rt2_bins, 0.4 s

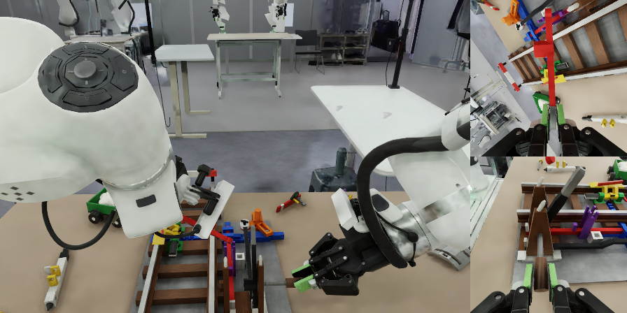R 364 -146 85, -4 86 -50, 100 5 1, 17. L 377 94 233, 63 2 -78, -72 39 -57, 8. Camera -108 -34 557, 90 1 -43, 1 -100 -1

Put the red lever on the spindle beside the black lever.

0 128 128 128 128 128 128 254 128 104 144 169 122 83 255
